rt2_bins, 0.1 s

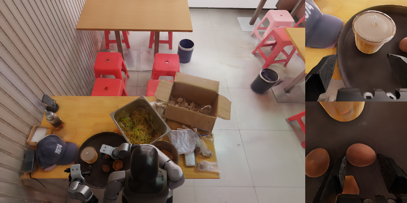R 183 240 36, 14 54 -83, 97 -25 0, 47. L 97 370 96, 78 13 -61, 17 -98 1, 81. Camera -151 -12 1193, 54 -1 -84, 0 -100 2

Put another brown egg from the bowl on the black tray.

0 128 128 128 128 128 128 122 128 128 128 128 128 128 0
